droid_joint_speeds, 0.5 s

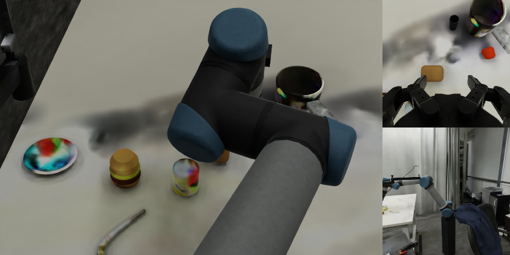R joints -134 -56 64 -118 -84 -16, 689 -447 891, 34 -17 -93, -45 -89 0, 85. Camera 15 -147 1561, 71 -23 -67, -31 -95 0

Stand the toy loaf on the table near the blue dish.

[0.04, -0.02, 0.03, -0.01, -0.01, 0.03, 0.00]
